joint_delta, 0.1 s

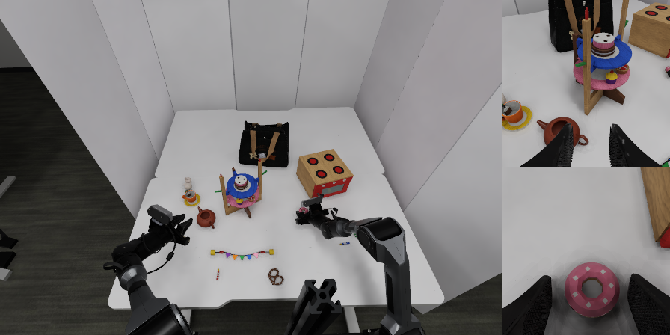R joints 15 126 -60 3 -24 -4, 484 -139 19, 74 26 -62, 33 -94 -1, 58. L joints 39 65 -38 -75 63 107, 303 305 255, 77 -46 -44, -51 -86 -1, 27. Camera -129 78 961, 68 1 -73, 0 -100 -2

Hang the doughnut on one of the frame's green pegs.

R497513483498501500501 L500500500500500500501
